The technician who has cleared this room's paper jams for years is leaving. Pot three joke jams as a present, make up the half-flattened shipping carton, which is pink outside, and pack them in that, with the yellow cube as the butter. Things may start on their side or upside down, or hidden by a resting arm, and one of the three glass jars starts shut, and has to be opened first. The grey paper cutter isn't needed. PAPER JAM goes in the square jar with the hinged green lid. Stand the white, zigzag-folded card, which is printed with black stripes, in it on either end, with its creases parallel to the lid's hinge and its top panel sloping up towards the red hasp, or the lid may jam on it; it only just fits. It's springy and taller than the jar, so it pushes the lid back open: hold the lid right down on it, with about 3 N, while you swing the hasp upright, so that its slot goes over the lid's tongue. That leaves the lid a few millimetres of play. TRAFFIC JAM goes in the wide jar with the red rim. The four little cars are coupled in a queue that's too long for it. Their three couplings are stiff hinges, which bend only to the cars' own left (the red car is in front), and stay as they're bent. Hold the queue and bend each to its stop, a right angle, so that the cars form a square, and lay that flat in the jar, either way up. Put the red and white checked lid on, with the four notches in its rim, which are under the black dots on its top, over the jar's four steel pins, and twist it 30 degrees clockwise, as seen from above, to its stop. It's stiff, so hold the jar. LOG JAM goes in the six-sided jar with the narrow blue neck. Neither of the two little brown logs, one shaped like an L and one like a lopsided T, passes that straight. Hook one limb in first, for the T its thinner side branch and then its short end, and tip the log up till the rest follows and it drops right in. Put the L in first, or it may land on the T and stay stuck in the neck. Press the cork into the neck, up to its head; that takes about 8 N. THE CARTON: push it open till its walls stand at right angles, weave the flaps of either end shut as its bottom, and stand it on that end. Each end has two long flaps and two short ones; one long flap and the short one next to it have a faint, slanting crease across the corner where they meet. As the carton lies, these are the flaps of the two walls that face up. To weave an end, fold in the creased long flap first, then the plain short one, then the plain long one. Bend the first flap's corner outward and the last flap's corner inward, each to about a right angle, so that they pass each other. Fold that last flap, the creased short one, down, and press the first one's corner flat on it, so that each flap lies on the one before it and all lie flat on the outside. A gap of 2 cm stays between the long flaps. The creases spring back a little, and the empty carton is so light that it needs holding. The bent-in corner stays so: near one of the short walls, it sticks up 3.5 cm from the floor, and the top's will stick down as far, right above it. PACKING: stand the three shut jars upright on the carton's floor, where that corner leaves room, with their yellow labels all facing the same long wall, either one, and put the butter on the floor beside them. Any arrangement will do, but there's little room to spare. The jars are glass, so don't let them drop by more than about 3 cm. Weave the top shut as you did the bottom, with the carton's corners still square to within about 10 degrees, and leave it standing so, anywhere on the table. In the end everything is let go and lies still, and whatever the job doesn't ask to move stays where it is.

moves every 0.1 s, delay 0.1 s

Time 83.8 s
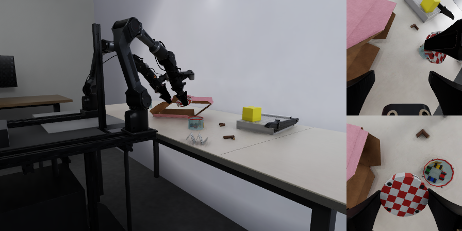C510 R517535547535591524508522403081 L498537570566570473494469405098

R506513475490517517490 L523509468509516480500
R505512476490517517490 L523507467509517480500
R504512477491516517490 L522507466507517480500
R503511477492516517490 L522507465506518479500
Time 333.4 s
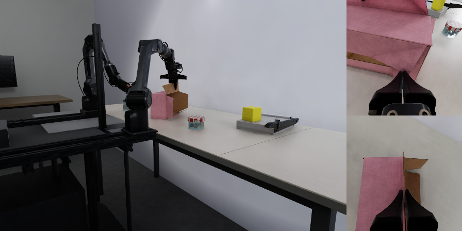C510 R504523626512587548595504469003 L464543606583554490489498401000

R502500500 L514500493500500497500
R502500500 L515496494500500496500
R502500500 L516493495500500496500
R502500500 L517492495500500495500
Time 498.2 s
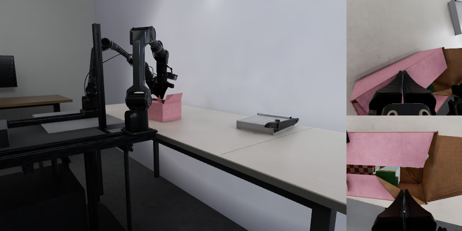C510 R484533582493599513573514433000 L482538620553580473531452418000

L498503499
L498503499
L498503499
L498503499
R508500503 L499496499
R517499506 L500490498
R520485505505500499500 L501482498
R522472504510500497500 L503474498
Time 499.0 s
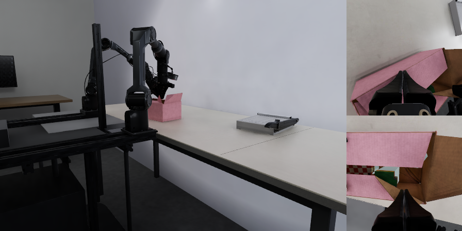C510 R487532582492599513572515432000 L482538621552581474533452419000

R518461501514501495500 L503472497
R515454499517501494500 L506471496
R514454498517502494500 L508469496501501496500
R517458494516503494500 L509470497501501495500
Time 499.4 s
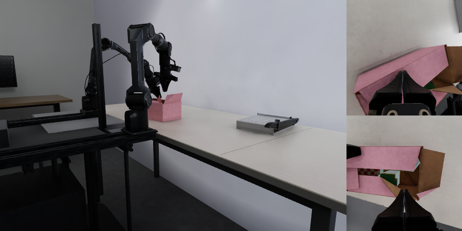C510 R490519581497596528572521434000 L480537620547584473534454418000

R520460492516505494500 L509472497501501494500
R522462492515505494500 L508474497500501494500
R529472489513508494500 L508474497500501493500
R536481486510510495500 L508474497501501493500
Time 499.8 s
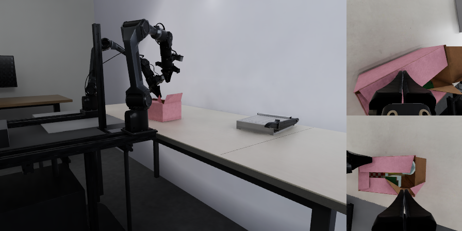C510 R496507577503591541569528433000 L480536620547584473535454418000

R532489489507509496500 L509474498501501493500
R530505492502508499500 L508474497500501494500
R529518494498507501500 L508474497500500494500
R530525494497507502500 L508475497500500494500
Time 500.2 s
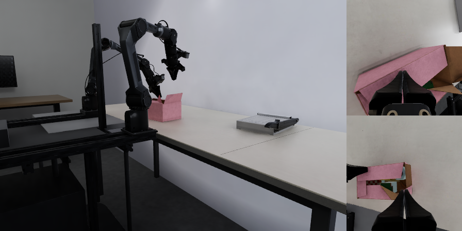C510 R504508572508590542562529427000 L480536620547584473535454418000

R526534498495505504500 L509474498501500493500
R523538501494503506500 L509474498501501493500
R520541503493502506500 L508475497500501494500
R516530503496502504500 L508475497500501494500
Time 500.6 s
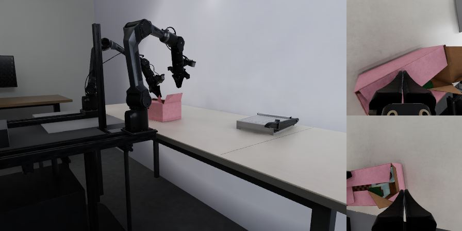C510 R510520570502594534556527422000 L480536620547584473535454418000

R513531506496500504500 L508475497500501494500
R512534509495499505500 L509475498501500493500
R511532509496499504500 L509475498501500493500
R506521513498499502500 L509475497500500494500
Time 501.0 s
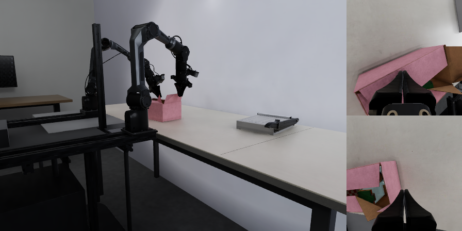C510 R511532571494596526555525420000 L480536620547584473535454418000

R502509517500499501500 L508475497500501494500
R496496521 L508475497500501494500
R490488524 L508475497500501494500
R486485524 L509475498501500493500
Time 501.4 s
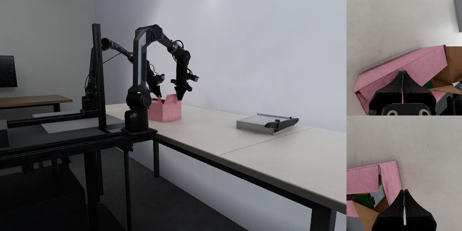C510 R508532576492596526555526421000 L480536620547584473535454418000

R485485523 L509475498501500493500
R485491524 L509475497500500494500
R485496525 L508475497500501494500
R486505525 L508475497500501494500
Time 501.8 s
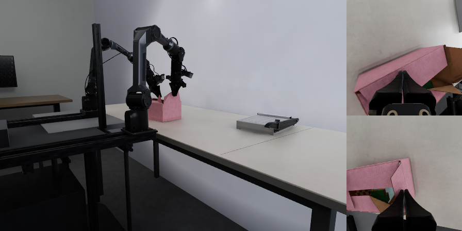C510 R501529582491596525555526421000 L480536620547584473535454418000

R488510524 L508474497501501493500
R494509519 L509475498501500493500
R498511516502501498500 L509475497500500494500
R501512514502501498500 L508475497500501494500
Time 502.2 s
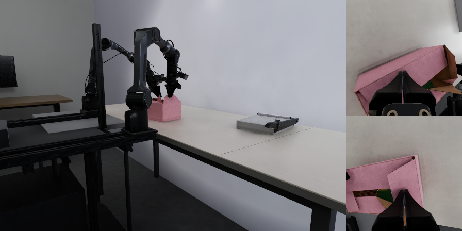C510 R496532587491597524554525420000 L480536620547584473535454418000

R502513514502501498500 L508475497500501494500
R502513511 L508475497501501494500
R503510509 L509475498500500493500
R504510508 L509475498500500493500
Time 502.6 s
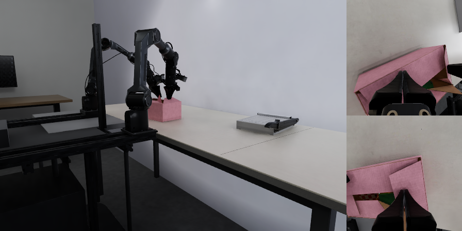C510 R495534589491597525554525420000 L480536620547584473535454418000

R504511507 L508475497500501494500
R504514507 L508475497500501494500
R504515507 L508475497500501494500
R504512506 L509475498501500493500
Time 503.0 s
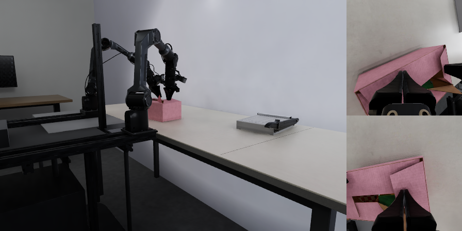C510 R495536590492596525554525420000 L480536620547584473535454418000

R505509505 L509475498501500493500
R505507505 L509475498500500494500
R505507505 L508475497500501494500
R505507505 L508475497500501494500
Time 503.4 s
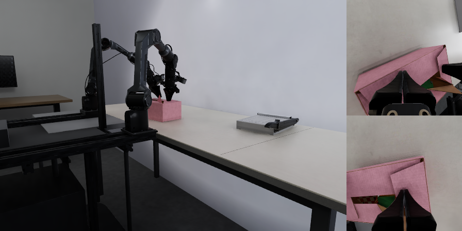C510 R495537590492596525554525420000 L480536620547584473535454418000

R505507505 L508475497500501494500
R505507505 L509475498501500493500
R504505504 L509475498501500493500
R503503502 L508479498500500494500
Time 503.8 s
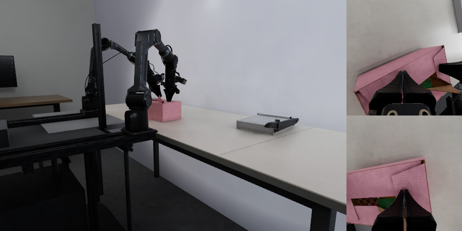C510 R495538591492596526554526420000 L481535620548583473534454418000

R502503501 L506482498500500496500
R502503501 L506482498500500496500
R502503500 L506483498500500496500
R502503500 L506483498500500496500
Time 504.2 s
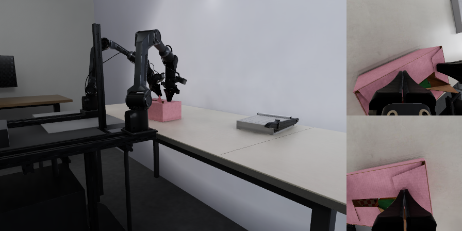C510 R495538591492596526554526420000 L481534620549583473534454418000

R502503500 L506484498500500496500
R502503500 L506484498500500496500
R502503500 L505484498500501496500
R501502500 L505484498500501496500
R501502500 L505484498500500496500
R501502500 L506484498500500496500
R501502500 L506484498500500496500
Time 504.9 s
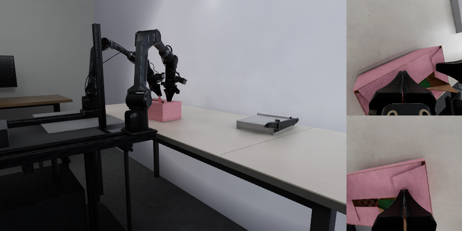C510 R495538591492596526554526420000 L481534620549583473533453418000

R501502500 L506484499500500496500
R501502500 L506484499500500496500
R501502500 L506484499500500496500
L505484498500500496500
L505484498500500496500
L505487499500500496500
L504489498500500497500
L504489498
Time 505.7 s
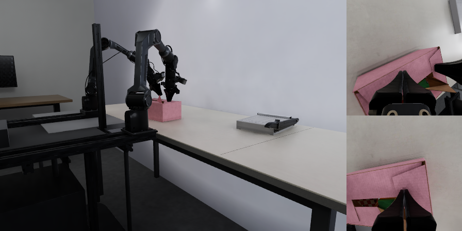C510 R495538591493596526554526420000 L481533620549583473533453418000

L504489499
L504489498
L504489498
L504489499
L504489498
L504489498
L503489498
L503489498
R500493500 L504490498
R499484501 L504490498
R498470496503499498500 L503490498
R497456491506500496500 L503489498
R492443484512499494500 L504490498
R487437477515499492500 L503490498
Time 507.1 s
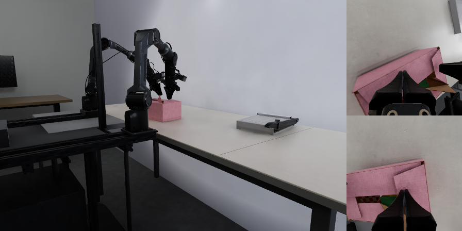C510 R495530590496595530556527422000 L481533620549583473533453418000

R481440471516497492500 L503489498
R478444471516496491500 L503490498
R473455471514494493500 L504490498
R470464471513493494500 L503489498
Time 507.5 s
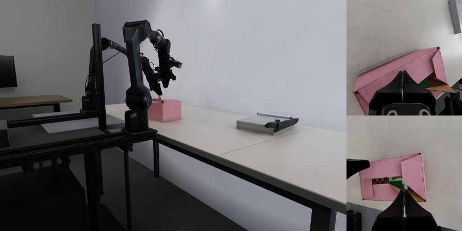C510 R489514581502590544562534429000 L481533620549583473533453418000

R478475479509495496500 L503489498
R479494485503494497500 L503490498
R476509488499492499500 L503490498
R479522492494493500500 L504490498
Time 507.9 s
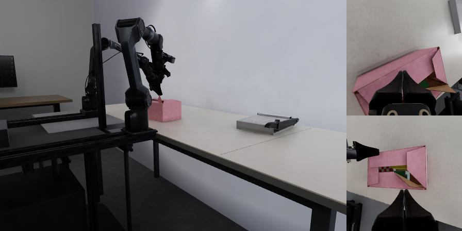C510 R481513575501588547568534435000 L481533620549583473533453418000

R483528497491494501500 L504490498
R489529501491495501500 L503490498
R492532504490496501500 L503490498
R494533507489496501500 L504489498
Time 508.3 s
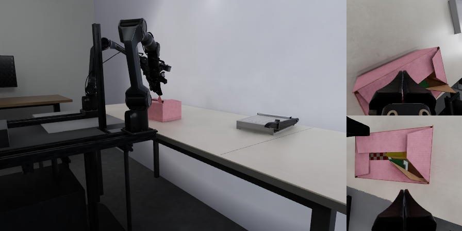C510 R476526575497593535572527436000 L481533620549583473533453418000

R496525506491497500500 L503489498
R505512507495498500500 L503490498
R513500510499499500500 L504490498
R522491511 L503490498
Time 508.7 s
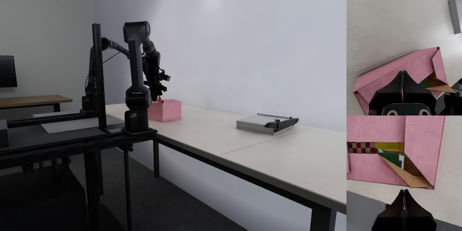C510 R477535576496597525574520436000 L481533620549583473533453418000

R526485510 L503490498
R526488509 L503490498
R523493507 L503490498
R517495505 L504490498
